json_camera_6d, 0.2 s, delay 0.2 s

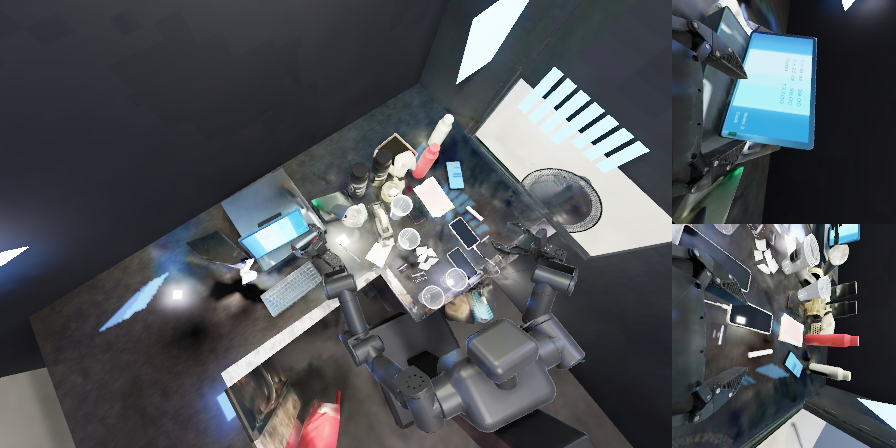R 724 29 1254, -56 -41 72, 73 -66 18, 108. L -174 34 1233, -73 -54 41, 66 -73 21, 108. Camera 1325, 0 -28 -96
{"right": {"position": [0.724, 0.029, 1.254], "rotation": [-0.401, -0.624, -0.670, 0.726, -0.663, 0.183], "gripper": 0.108}, "left": {"position": [-0.174, 0.034, 1.233], "rotation": [-0.186, -0.421, -0.888, 0.655, -0.726, 0.207], "gripper": 0.108}}

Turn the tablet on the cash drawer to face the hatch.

{"right": {"position": [0.724, 0.029, 1.254], "rotation": [-0.401, -0.624, -0.670, 0.726, -0.663, 0.183], "gripper": 0.108}, "left": {"position": [-0.176, 0.023, 1.236], "rotation": [-0.188, -0.419, -0.888, 0.656, -0.727, 0.204], "gripper": 0.108}}
